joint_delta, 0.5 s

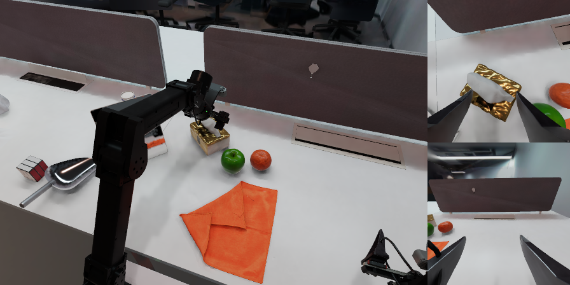R joints -3 2 1 5 -4 1, 246 -296 180, 100 2 3, 2 -100 1, 88. L joints -4 121 108 -38 4 7, 556 224 117, 57 -15 -81, -25 -97 0, 78. Camera -72 19 697, 66 21 -73, 30 -95 0

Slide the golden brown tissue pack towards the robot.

L508525535513468451499
